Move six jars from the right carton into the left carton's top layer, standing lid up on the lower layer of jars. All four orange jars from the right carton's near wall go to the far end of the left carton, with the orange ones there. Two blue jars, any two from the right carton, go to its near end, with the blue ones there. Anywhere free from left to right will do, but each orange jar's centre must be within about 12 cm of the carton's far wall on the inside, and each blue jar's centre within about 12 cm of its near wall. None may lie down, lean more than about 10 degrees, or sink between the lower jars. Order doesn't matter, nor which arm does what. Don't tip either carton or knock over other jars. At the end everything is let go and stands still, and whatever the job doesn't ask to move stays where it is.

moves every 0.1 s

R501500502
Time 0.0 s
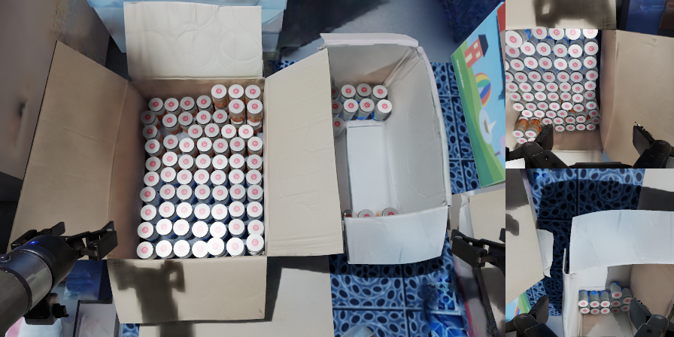C574 R603664263500588547400500501088 L423662268502588548400501502088

R503500508499500501500
R506500517497499502500
R508502528495499502500
R510505538494498502500
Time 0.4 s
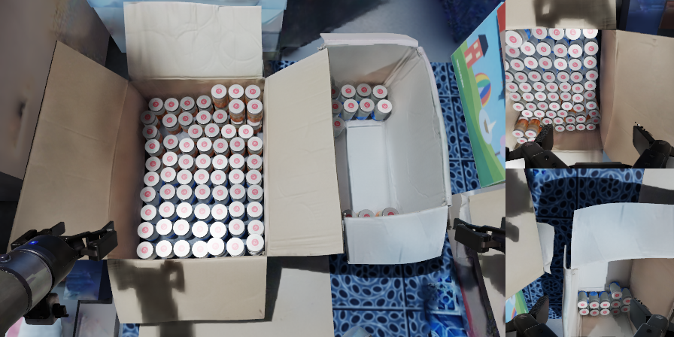C574 R606665270498590543400497500088 L423662268502588548400501502088

R509510548493498503500
R508515558492498503500
R503524567491498502500
R498533575490497501500
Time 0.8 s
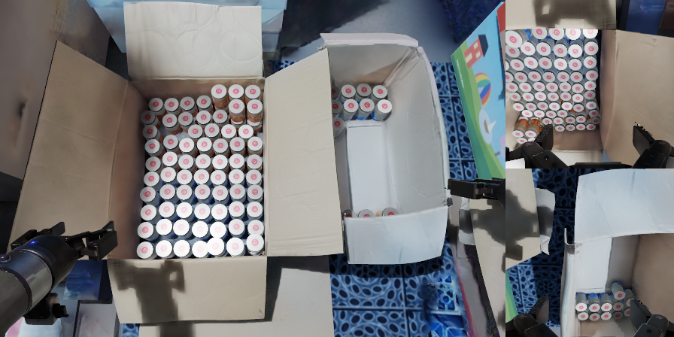C574 R608671291494594534400494498088 L423662268502588548400501502088

R490543580489497501500
R481553584489497500500
R471563584489497499500
R463571581490497498500
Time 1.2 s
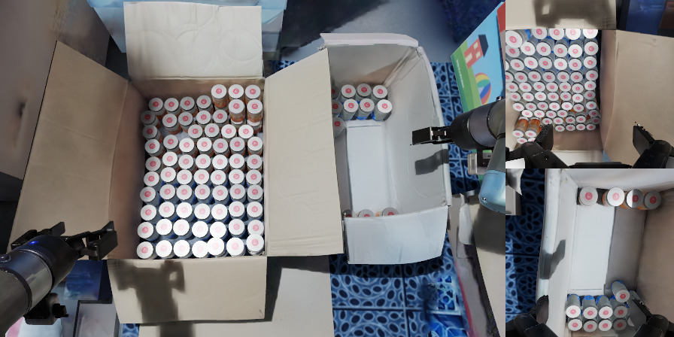C574 R601691322493598520400494495088 L423662268502588548400501502088

R456576575490497498500
R450580567491498497500
R447581557492497497500
R447578547494498496500
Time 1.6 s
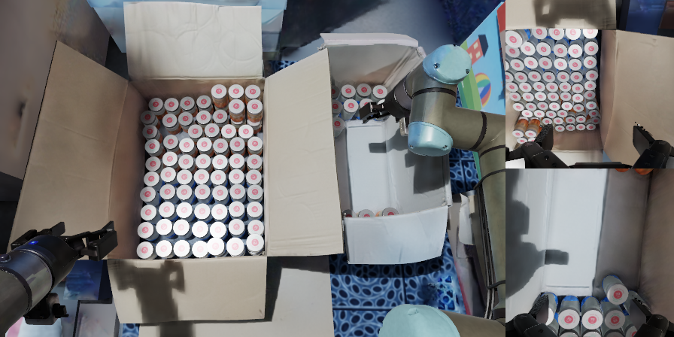C574 R583720345496600509400496492088 L423662268502588548400501502088

R451570537495497496500
R458560527496498496500
R468546518496498498500
R480529510
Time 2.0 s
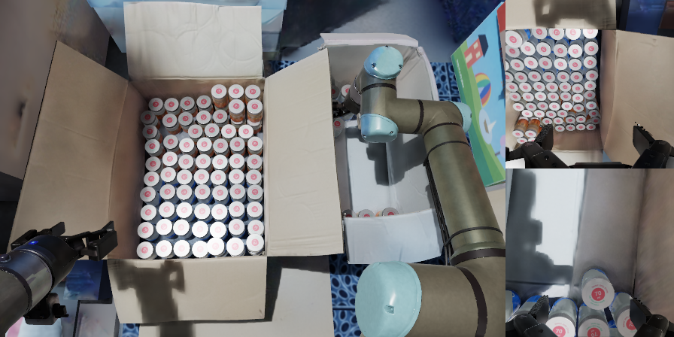C574 R569740355499600503401500489088 L423662268502588548400501502088

R491512505
R498503501
hold
hold
hold
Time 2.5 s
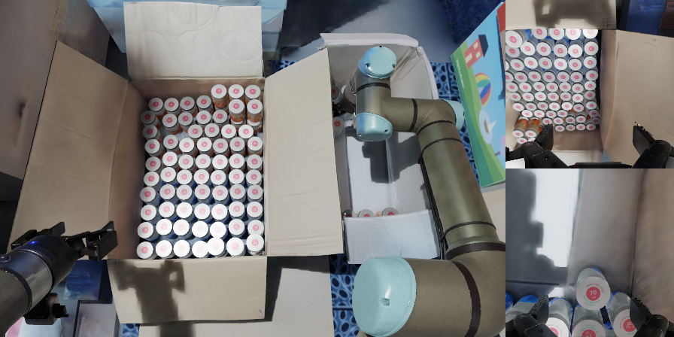C574 R568742356499600503401499489088 L423662268502588548400501502088

R499506500500500499480
R499511500500500499480
R498514500500500500481
R499512500
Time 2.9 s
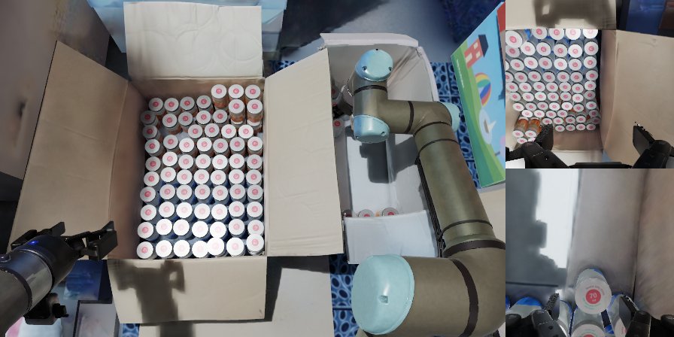C574 R567745356500600503401500489068 L423662268502588548400501502088

R499510500
R500510500
R499509500
R499509500
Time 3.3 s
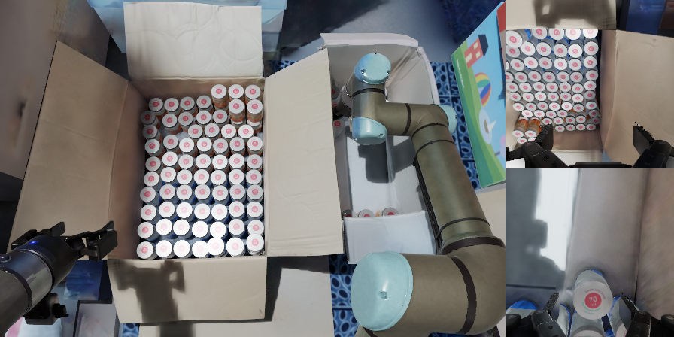C574 R567748356499600503401500489068 L423662268502588548400501502088

R499507499
R499507499
R499506499
R499506500
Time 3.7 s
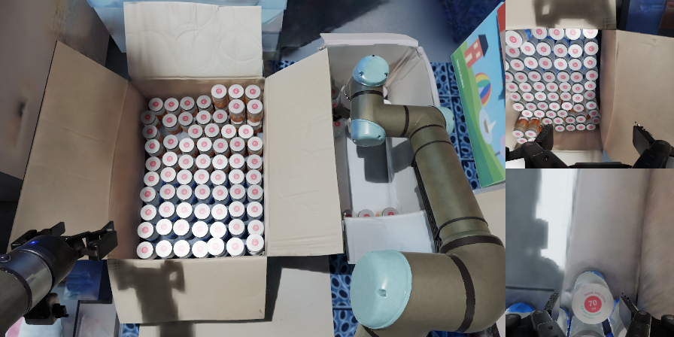C574 R567751356499600503401500489068 L423662268502588548400501502088

R500505500
R500504500
R500503500
R500504499
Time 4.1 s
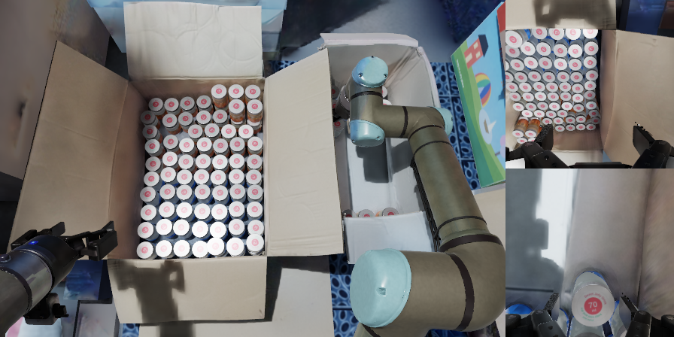C574 R567752356499600503401500489068 L423662268502588548400501502088

R500504499
R500504499
R500503500
R500504500
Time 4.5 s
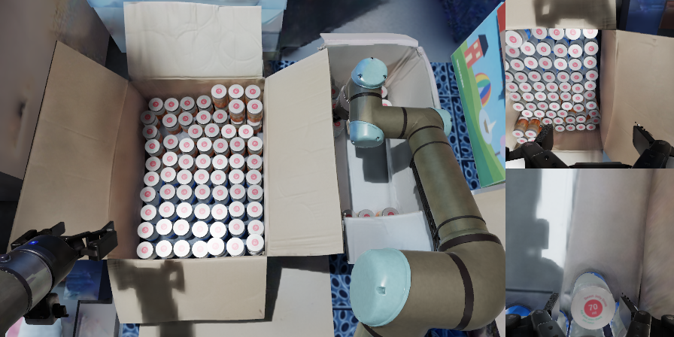C574 R567753356499600503401500489068 L423662268502588548400501502088

R500504500
R500504500
R500503500
R500503500
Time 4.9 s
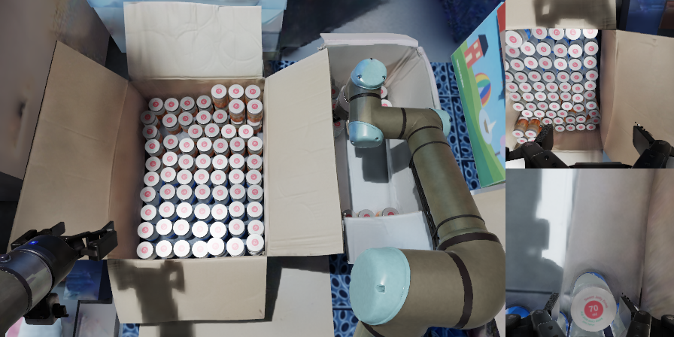C574 R567754356499600503401500489068 L423662268502588548400501502088

R500504500
R500504499
R500503499
R500502499500500500460
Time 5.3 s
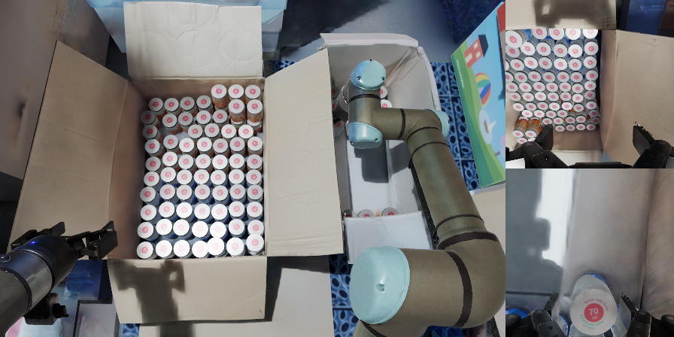C574 R567755356499600503401500489068 L423662268502588548400501502088

R500500500500500500460
R500500500500500500460
R500500500500500500460
R500500500500500500460
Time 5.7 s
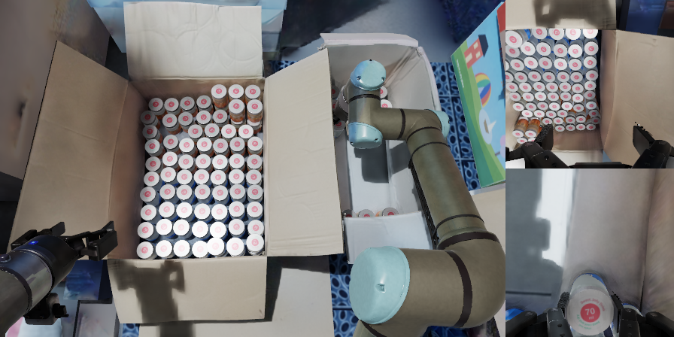C574 R567755356499600503401500489047 L423662268502588548400501502088

R500500500500500500460
R500500500500500500460
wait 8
R501495499
R502489498
R502488498
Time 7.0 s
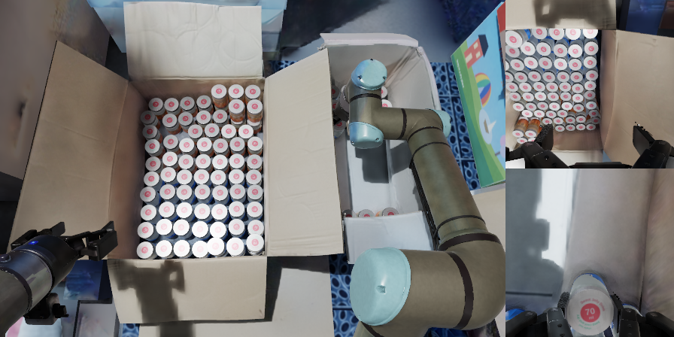C574 R567753355499600503401500489047 L423662268502588548400501502088

R502485499
R502484499
R503481498
R502486498
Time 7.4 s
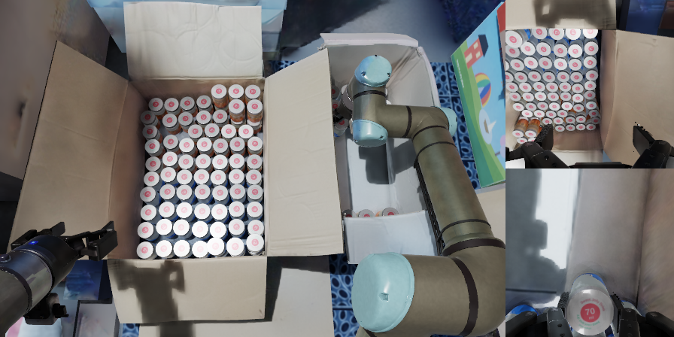C574 R568748354499600503401500489047 L423662268502588548400501502088

R503485498
R503484498
R503481498
R503482498
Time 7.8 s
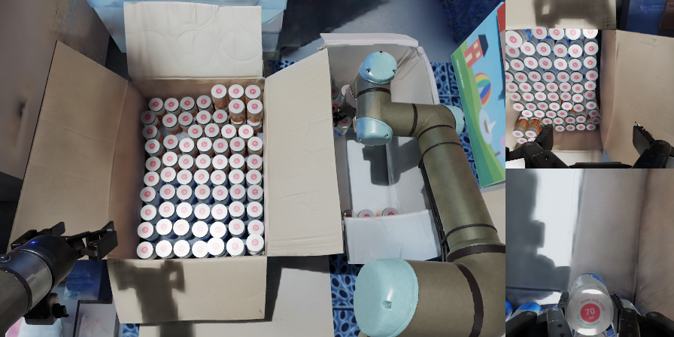C574 R569743353499600503401500489047 L423662268502588548400501502088

R502484499
R502489499
R500495500
R500498500
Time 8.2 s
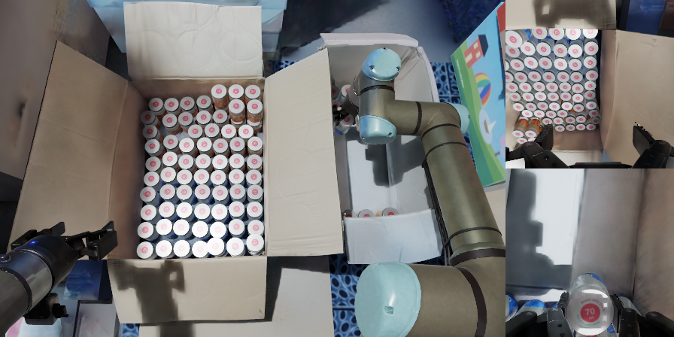C574 R569740353499600503401500489047 L423662268502588548400501502088

hold
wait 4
R502488499
R508460495
R515421487501500500490
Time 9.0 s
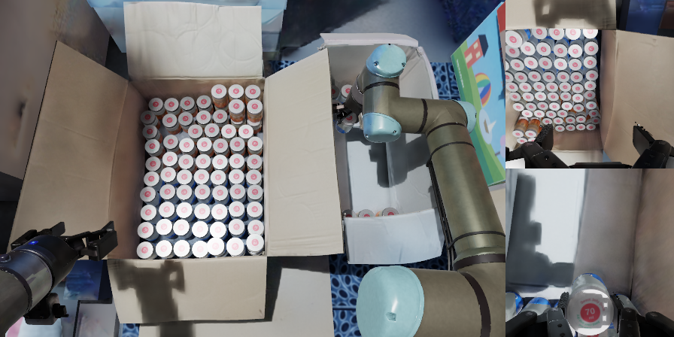C574 R571732352499600503401500489047 L423662268502588548400501502088

R520388475502500500490
R521370461503500500490
R519368448
R515380442502500500490
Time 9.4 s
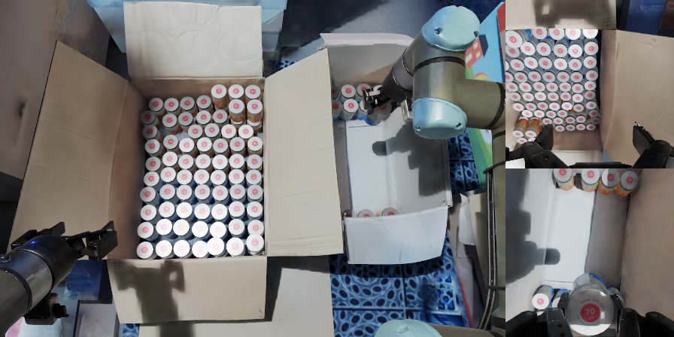C574 R578687337499600506401500489047 L423662268502588548400501502088

R511403446
R506438462502500500490
R503472482
R501494495
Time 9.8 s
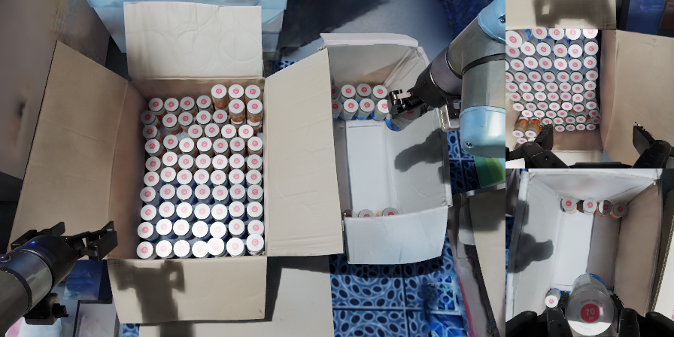C574 R580666325499600508401500489047 L423662268502588548400501502088

hold
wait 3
R484500503
R444499509
R393497512
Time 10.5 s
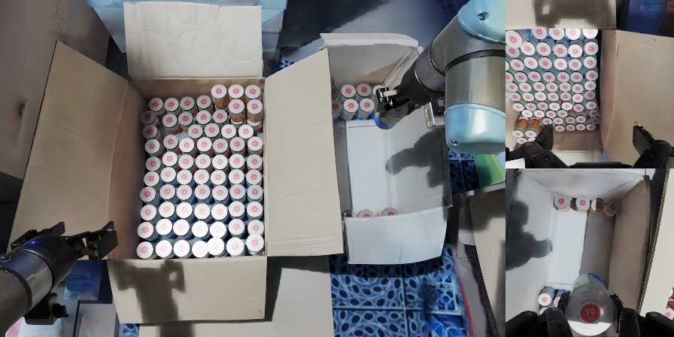C574 R568665327499600508401500489047 L423662268502588548400501502088

R360498507
R361499496
R399501491
R452501494
